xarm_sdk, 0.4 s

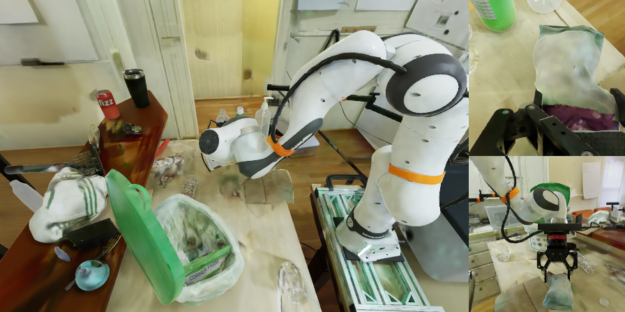R 432 -245 96, -32 -59 -74, -88 48 -1, 72. Camera 455 408 727, 2 -73 -68, -100 -3 0
arm.set_servo_cartesian([432.0, -244.6, 96.3, -179.3, -42.1, -119.4])
arm.set_gripper_position(693)

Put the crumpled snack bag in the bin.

arm.set_servo_cartesian([432.2, -243.3, 108.0, -180.2, -42.1, -119.0])
arm.set_gripper_position(311)
